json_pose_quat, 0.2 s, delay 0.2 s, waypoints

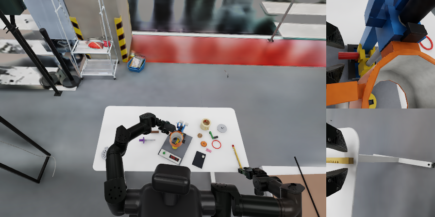R 298 -576 15, 50 7 -86, -15 99 -1, 34. L 562 -59 79, 10 -57 -81, -83 40 -38, 31. Camera -109 45 1399, 56 -1 -83, 2 -100 2
{"right": {"position": [0.298, -0.576, 0.015], "rotation": [0.259, -0.072, 0.963, 0.017], "gripper": 0.034}, "left": {"position": [0.562, -0.059, 0.079], "rotation": [0.101, 0.464, -0.832, 0.287], "gripper": 0.031}}

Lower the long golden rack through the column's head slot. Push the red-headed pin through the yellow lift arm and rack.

{"right": {"rotation": [0.260, -0.072, 0.963, 0.015]}, "left": {"position": [0.563, -0.066, 0.072], "rotation": [0.101, 0.464, -0.831, 0.290], "gripper": 0.030}}
